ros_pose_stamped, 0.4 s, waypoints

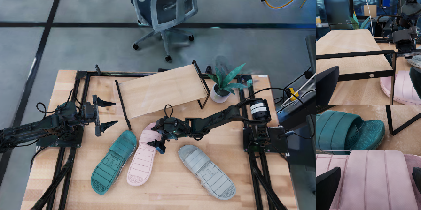R -10 54 60, 0 83 -56, 93 -20 -31, 80. L 60 220 171, 22 -97 -7, -97 -22 -5, 80. Camera -298 13 1031, 42 1 -91, 3 -100 0
right_pose: {position: {x: -0.0098, y: 0.0538, z: 0.0596}, orientation: {x: -0.729, y: -0.497, z: -0.264, w: 0.389}}
right_gripper: {position: 0.0798}
left_pose: {position: {x: 0.0602, y: 0.2199, z: 0.1709}, orientation: {x: 0.561, y: -0.471, z: 0.542, w: 0.411}}
left_gripper: {position: 0.0798}

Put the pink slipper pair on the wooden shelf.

right_pose: {position: {x: -0.0099, y: 0.0598, z: 0.0536}, orientation: {x: -0.729, y: -0.496, z: -0.265, w: 0.390}}
